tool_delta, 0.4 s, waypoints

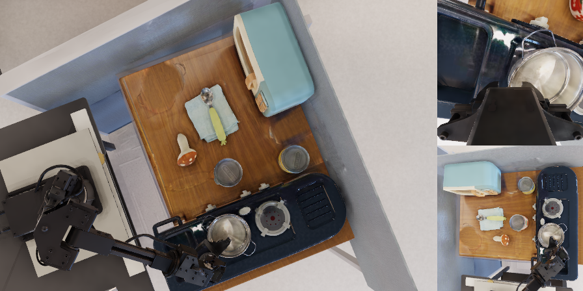R -4 933 -165, 11 99 10, 76 -15 63, 30. Camera 1008, 1 100 8, 100 -1 0

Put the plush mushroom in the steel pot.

R507503476501502499501
